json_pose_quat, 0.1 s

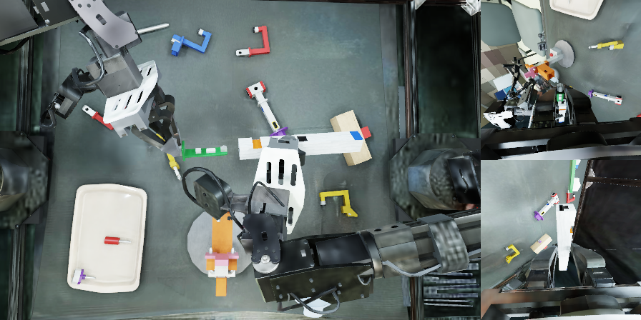R 47 -102 219, 66 -22 -71, 74 7 67, 24. L 48 73 231, -68 -31 -66, 69 5 -73, 13. Camera -3 -2 699, 7 -5 -100, 0 -100 5
{"right": {"position": [0.047, -0.102, 0.219], "rotation": [0.336, 0.660, 0.649, 0.173], "gripper": 0.024}, "left": {"position": [0.048, 0.073, 0.231], "rotation": [0.177, -0.582, -0.702, 0.371], "gripper": 0.013}}

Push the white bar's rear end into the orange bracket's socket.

{"right": {"position": [0.044, -0.100, 0.225], "rotation": [0.330, 0.661, 0.648, 0.186], "gripper": 0.000}, "left": {"position": [0.046, 0.071, 0.228], "rotation": [0.188, -0.577, -0.702, 0.373], "gripper": 0.000}}
